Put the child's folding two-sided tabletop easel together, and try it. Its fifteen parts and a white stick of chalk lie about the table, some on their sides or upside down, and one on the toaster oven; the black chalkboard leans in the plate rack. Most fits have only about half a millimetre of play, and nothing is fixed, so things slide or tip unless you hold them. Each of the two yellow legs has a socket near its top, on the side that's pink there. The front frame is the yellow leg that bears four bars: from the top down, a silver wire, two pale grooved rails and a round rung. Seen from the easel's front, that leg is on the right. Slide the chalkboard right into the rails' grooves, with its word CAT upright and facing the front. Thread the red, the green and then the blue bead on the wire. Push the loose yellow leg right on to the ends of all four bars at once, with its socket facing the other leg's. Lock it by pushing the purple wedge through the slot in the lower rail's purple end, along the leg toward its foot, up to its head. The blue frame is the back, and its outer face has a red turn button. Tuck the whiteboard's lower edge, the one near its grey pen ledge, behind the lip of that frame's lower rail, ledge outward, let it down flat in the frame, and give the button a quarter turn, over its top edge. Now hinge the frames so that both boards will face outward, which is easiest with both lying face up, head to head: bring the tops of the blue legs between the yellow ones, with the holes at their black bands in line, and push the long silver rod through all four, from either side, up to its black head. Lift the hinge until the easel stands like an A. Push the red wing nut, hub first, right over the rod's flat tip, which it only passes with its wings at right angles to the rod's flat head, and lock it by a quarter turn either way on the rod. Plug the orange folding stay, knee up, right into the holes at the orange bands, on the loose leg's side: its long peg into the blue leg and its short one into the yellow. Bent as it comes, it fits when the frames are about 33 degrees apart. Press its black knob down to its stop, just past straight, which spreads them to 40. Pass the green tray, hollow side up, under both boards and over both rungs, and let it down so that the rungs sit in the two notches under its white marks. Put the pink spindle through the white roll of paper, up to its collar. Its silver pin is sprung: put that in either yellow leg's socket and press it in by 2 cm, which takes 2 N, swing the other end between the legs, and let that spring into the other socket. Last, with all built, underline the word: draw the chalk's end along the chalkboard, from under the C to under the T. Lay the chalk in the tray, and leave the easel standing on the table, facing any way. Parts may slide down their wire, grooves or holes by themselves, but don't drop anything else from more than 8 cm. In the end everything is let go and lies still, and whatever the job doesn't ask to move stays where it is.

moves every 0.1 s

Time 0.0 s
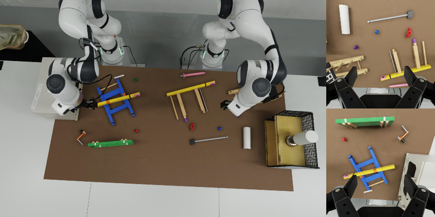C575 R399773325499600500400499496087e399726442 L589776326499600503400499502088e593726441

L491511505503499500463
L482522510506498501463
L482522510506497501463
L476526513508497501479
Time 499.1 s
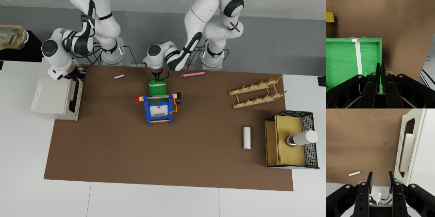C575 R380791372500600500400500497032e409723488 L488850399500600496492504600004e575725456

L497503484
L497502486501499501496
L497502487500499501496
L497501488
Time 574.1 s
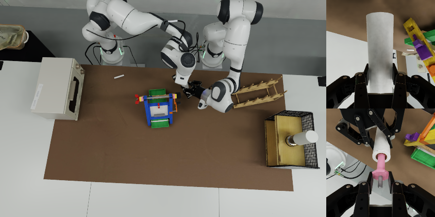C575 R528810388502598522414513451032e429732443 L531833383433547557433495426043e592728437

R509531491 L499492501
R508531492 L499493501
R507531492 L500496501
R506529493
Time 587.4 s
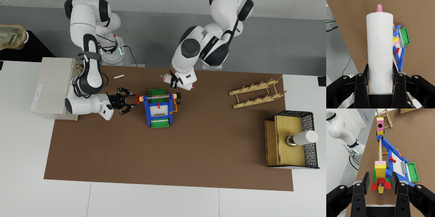C575 R463779340574560529508535407046e405728439 L511756354489599504474501404042e582726445

L473505466500498497490
L474511467501497495490
L472514466500497493490
L476511476501498496490
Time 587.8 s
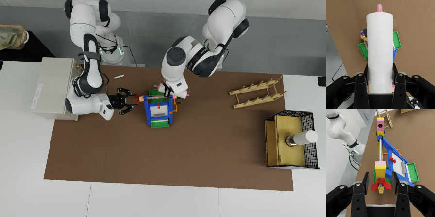C575 R463779340574560529508535407046e405728439 L504760344496600500477499403042e579732429

L475520482501498497490
L479527486501498497490
L480532487500498496490
L484523491500499497490
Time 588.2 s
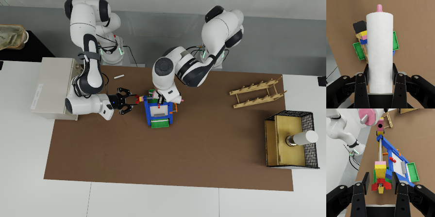C575 R463779340574560529508535407046e405728439 L498769339500600501480501402042e574738422

L483526494499500498490
L484528495498500498490
L488522497
L493515499
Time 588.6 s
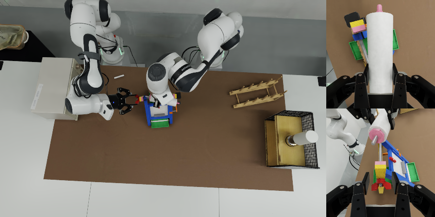C575 R463779340574560529508535407046e405728439 L494776338502600501481501402042e572740420

L497507500
hold
hold
hold
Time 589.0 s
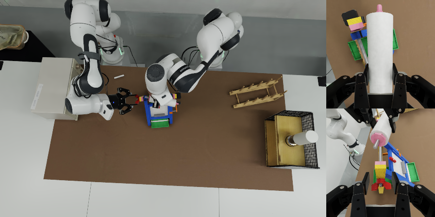C575 R463779340574560529508535407046e405728439 L493778337502600500481500402042e572740420

hold
L501499502
L502499501
L502499501
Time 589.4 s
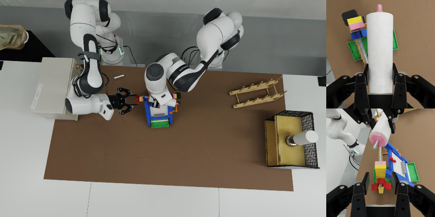C575 R463779340574560529508535407046e405728439 L493778338502600499481500402042e572739420

hold
L501508500
L501516500500499499490
L500522501
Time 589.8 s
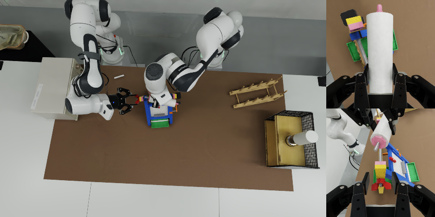C575 R463779340574560529508535407046e405728439 L493779338503600498481499402042e572739421

L501522503501498499490
L501519504501497500490
L501512504501497500490
L501509504501497501490
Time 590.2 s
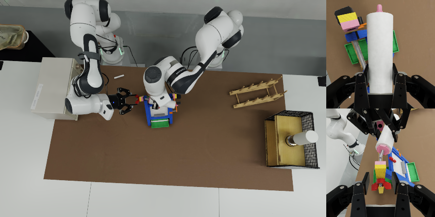C575 R463779340574560529508535407046e405728439 L493785337505600498481499402042e573738421

L500507505501497501490
L500508505502497501490
L500509505502497501490
L499509505502497502490
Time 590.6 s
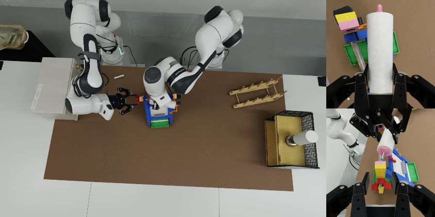C575 R463779340574560529508535407046e405728439 L493788337506600497482499402042e574737422

L498508505502497502490
L498504505502497502490
L498501506502497502490
L498500505502497502490
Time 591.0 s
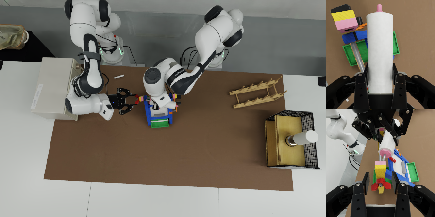C575 R463779340574560529508535407046e405728439 L493790337506600497483498402042e574737422

L498499505502498502490
L498499505503498502490
L498499504502498502490
L499500503
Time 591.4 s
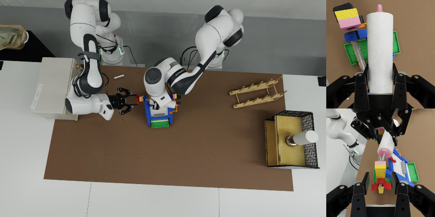C575 R463779340574560529508535407046e405728439 L493790338505600498484499401042e574737423

L499500502
hold
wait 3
R505503502
R508506504
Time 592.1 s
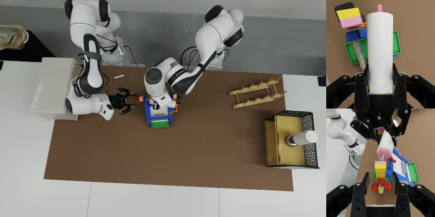C575 R463779340574560529508535407046e406728439 L493790339504600499485500401042e574737423

R511508505
R511508506
R508505506
R507504506
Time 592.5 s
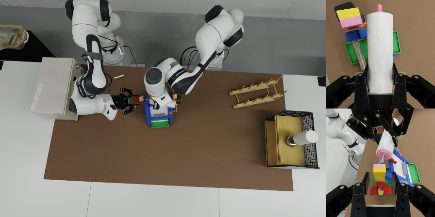C575 R466782341574561530508536407046e406728439 L493790339504600499485500401042e574737423

R507504506
R507504506
R508505506
R506503505
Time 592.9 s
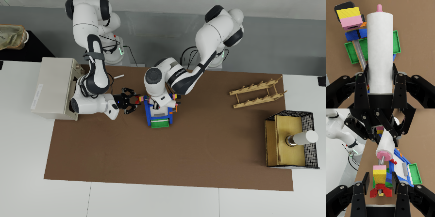C575 R468783341574561529508536407046e407727440 L493790339504600499485500401042e574737423

R504501504
R502500503499500499460
R501499503499500499460
R501499503499500499460
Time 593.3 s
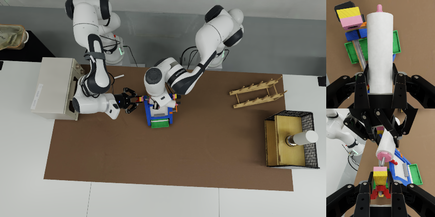C575 R469784342574561529508536407029e407727440 L493790339504600499485500401042e574737423

R500499502499500499471
R500500501499500499475
R500500500499500499475
R500500500500499499475
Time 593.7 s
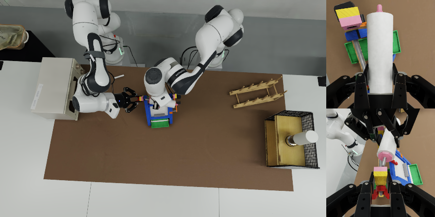C575 R469783342574561528507535407025e406727441 L493790339504600499485500401042e574737423

hold
hold
hold
hold
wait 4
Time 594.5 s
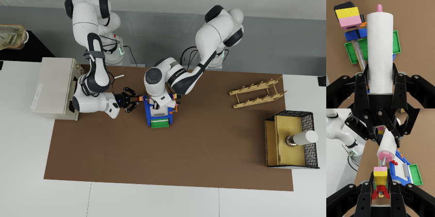C575 R469783343574560529508535407025e406727441 L493790339504600499485500401042e574737423

hold
hold
hold
hold
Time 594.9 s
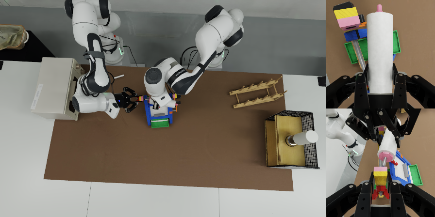C575 R469783343575560529508535407025e406727441 L493790339504600499485500401042e574737423

hold
hold
hold
hold
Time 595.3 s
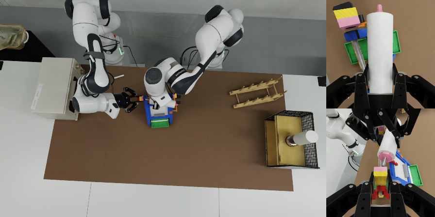C575 R469783342575560529509535407025e406727441 L493790339504600499485500401042e574737423

hold
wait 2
L498500501
L496500501501499500490
L495500502
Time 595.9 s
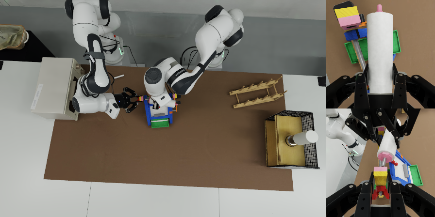C575 R469783342575560529509535407025e406727441 L493789339504600499485500401042e574737423

L493500502501499499490
L492500502
L491499502501499499490
L492498501501497498490
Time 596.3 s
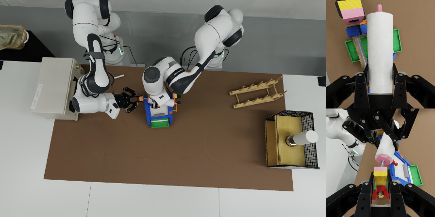C575 R469783342575560529509535407025e406727441 L491790340504600499487500401042e574737423

L494497501501496498490
L495497501501495497490
L496497501501495497490
L495497501501496497490
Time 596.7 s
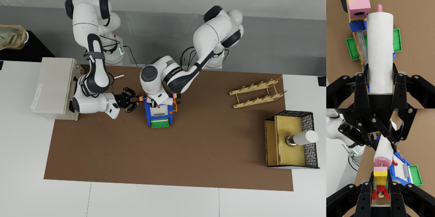C575 R469783342575560529509535407025e406727441 L489789341505600499491499400042e572738422

L494497500502496497490
R501500500 L493498499502497497490
L492498499502498498490
L490499499
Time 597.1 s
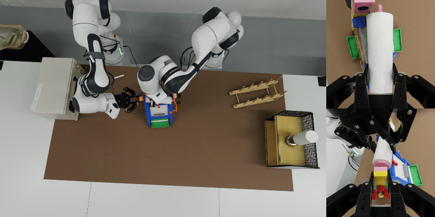C575 R469783342575560529509535407025e406727441 L487789342507600500494500400042e570739421

R502500500 L490499499501499498490
R502500500 L492499499
R502500500 L494499499
R503500500 L496499499501498498490
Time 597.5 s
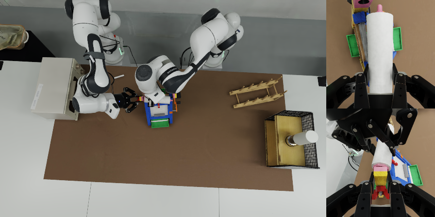C575 R469783342575560529509535407025e406727441 L486789342507600499495500400042e569740420

R503500500 L497499500502496497490
R503500500 L497499501501494497490
R503500500 L496499501501494498490
R503500500 L497498501501494498490
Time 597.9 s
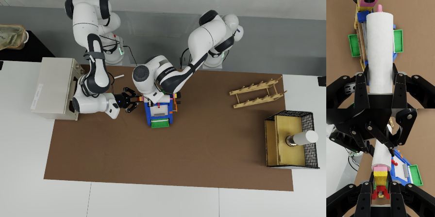C575 R469783342575560529509535407025e406727441 L485788343511599501501501400042e566742419

R503500500 L498498501501494498490
R502500500 L498498501500494498490
R502500500 L497498501500494498490
L497499500500496499490
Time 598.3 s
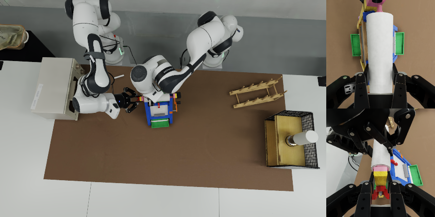C575 R469783342574560529509535407025e406727441 L485788343513599502507501400042e564744418

L497499499
L498500499
L498500499
L498500499
L498500499
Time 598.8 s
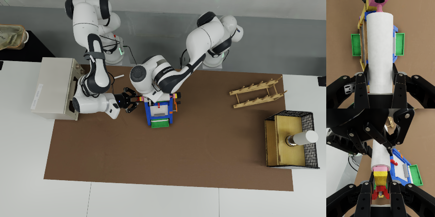C575 R469783342574560529508535407025e406727441 L485788344513599503508502400042e564744418

L498500499
L498500499
L498500499
L498500499
L498500499
L498500499
L498500499
R500500500 L500499500
R499500500 L503499501
L505499501
L508499501
L508500501499499502490
L508501502499499503490
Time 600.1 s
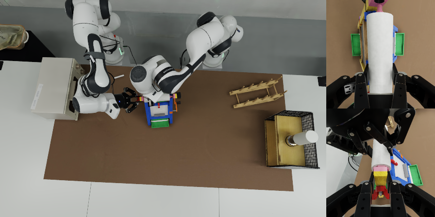C575 R469783342574560529508535407025e406727441 L485788343513599503509502400042e564744418

L508501502499500502490
L509500501499502501490
L509499501499502499490
L510498501500502498490
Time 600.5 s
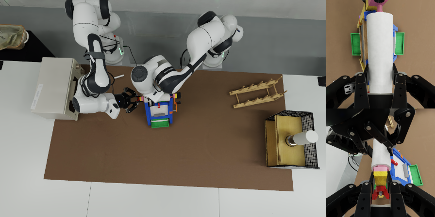C575 R469783342574560529508535407025e406727441 L485788343512599502509501400042e564744418

L510498502500501497490
L510498503500499497490
L510499503500499498490
L510499504500498499490
L510500503500499500490
L511500503500500501490
L511500503
L511499502500500499490
L511499502
L511499502
L511499502
L511499502
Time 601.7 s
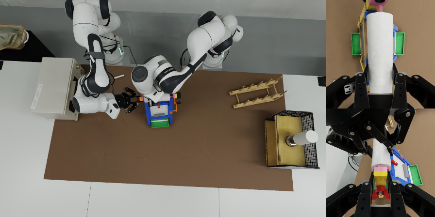C575 R469783342574560529508535407025e406727441 L485788343512599503509502400042e565743419

L511499502
L510499502
L507499502
L505499502
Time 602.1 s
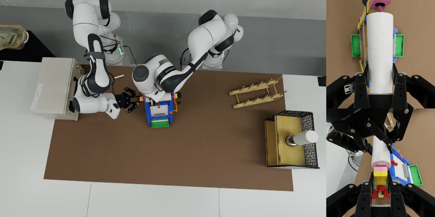C575 R469783342574560529508535407025e406727441 L487788343513599502510501400042e566742419

L504500502
hold
hold
L496501501
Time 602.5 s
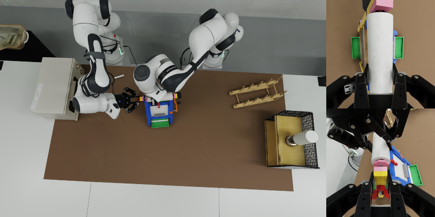C575 R469783342574560529508535407025e406727441 L489787344514599502509501400042e567741420

L495501501
L495501501
L495501501
L496501501
L496501501
L496501501
L497501501
L496501500
L495500500
L496500500500500500516
L496500500500500500516
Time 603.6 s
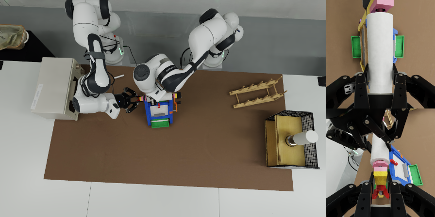C575 R469783342574560529508535407025e406727441 L488787344513599502509501400044e567741420

L497500499500500500516
L498500499500500500512
L500500498
L502500496
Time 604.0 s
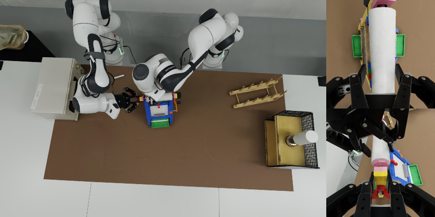C575 R469783342574560529508535407025e406727441 L487788345513599502508501400058e566741420

L502499497
L502499497
L503499498
L503500499
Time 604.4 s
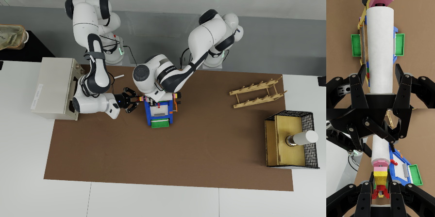C575 R469783342574560529508535407025e406727441 L487787344512599502508501400058e566742420

L503500500
L503500500
L503500501
L503500501
L503500501
L503500500
hold
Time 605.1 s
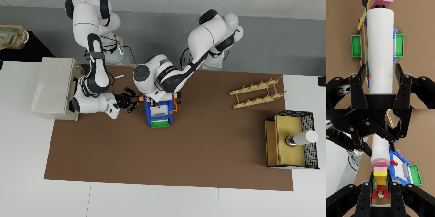C575 R469783342574560529508535407025e406727441 L487788344512599502508501400058e566742420

hold
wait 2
L499493501
L498487501
L497481500
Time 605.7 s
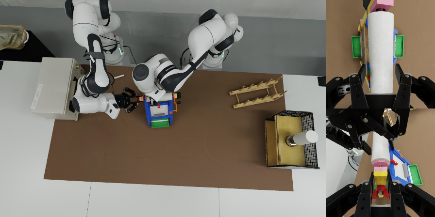C575 R469783342574560529508535407025e406727441 L488787344514599502508501400058e566742420

L496478499
L494479497
L493480496
L490477499500506502480
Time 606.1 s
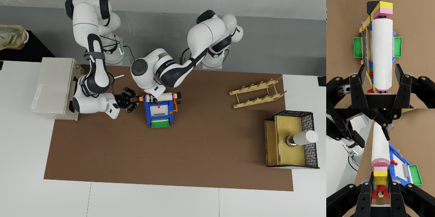C575 R469783342574560529508535407025e406727441 L488779345515599501509500400058e563743420

L488474503499512502481
L488471507498520501481
L489469511497525501500
L490470512497527501500
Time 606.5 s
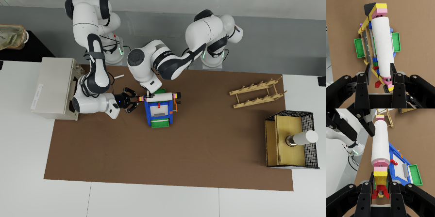C575 R469783342574560529508535407025e406727441 L486771347515599496495497400039e559744421

L491471513496528500500
L494471513496529500500
L494472513495530499500
L495475513495530499500
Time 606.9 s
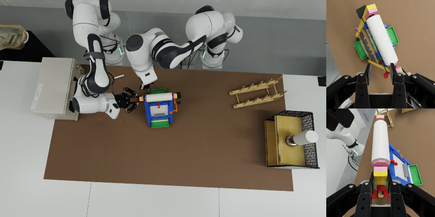C575 R469783342574560529508535407025e406727441 L483761352512599488465493406039e560741425

L495478512494530499500
L495482510493530499500
L495484508493530499500
L497487508493530499500
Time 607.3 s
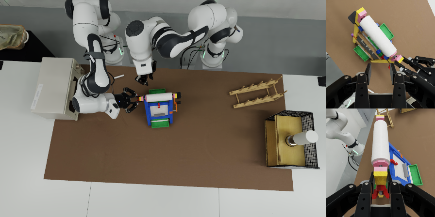C575 R469783342574560529508535407025e406727441 L481755355509598481443489418039e562737430

L496489508493530499500
L496492509494530499500
L496494511495530499500
L495496512495530499500
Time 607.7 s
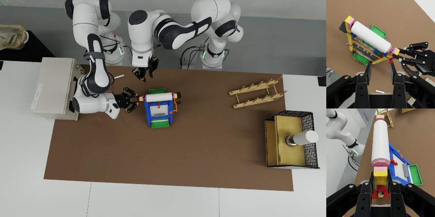C575 R469783342574560529508535407025e406727441 L480750357504596472423485438039e567733435

L495497513495529499500
L495499515495529499500
L496500516495529500500
L496502517494529500500
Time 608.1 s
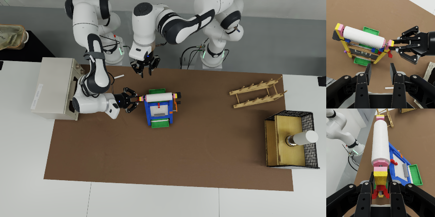C575 R469783342574560529508535407025e406727441 L478747360495594467407484467039e573728444

L497503518494529499500
L498505521494528499500
L498507522494528499500
L499509524494528500500
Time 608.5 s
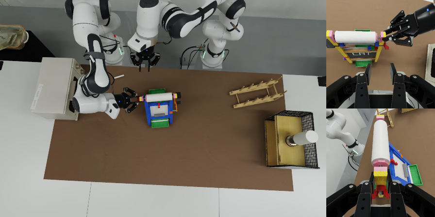C575 R469783342574560529508535407025e406727441 L475746367486593466401484497039e577725455

L499511525494527500500
L498518528493527500500
L496524530493527500500
L492534530494525500500
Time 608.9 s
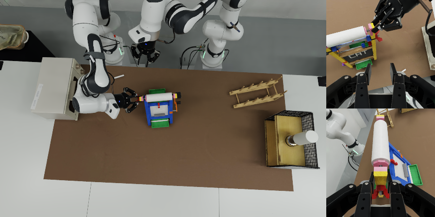C575 R469783342574560529508535407025e406727441 L473749376477591466404486525039e580724467

L489541528495522500500
L488543523495519501500
L486545520496517501500
L486546518497515502500
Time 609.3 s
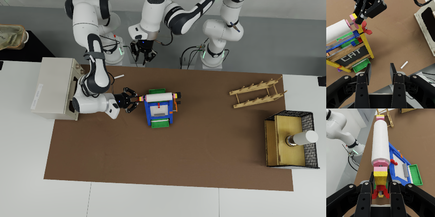C575 R469783342574560529508535407025e406727441 L469758383473590466410489543039e582724474

L485547517498515502500
L489538512498511502500
L488538511498510502500
L486539512498511502500
